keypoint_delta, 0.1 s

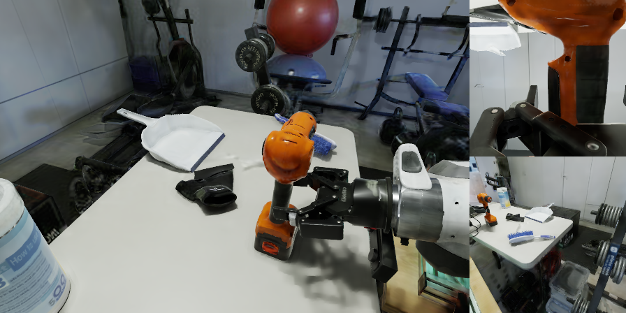R 90 306 343, -90 25 37, -38 0 -92, 88. Camera 437, 2 55 83, 100 -4 0

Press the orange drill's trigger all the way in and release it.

R496502500500503500501504500
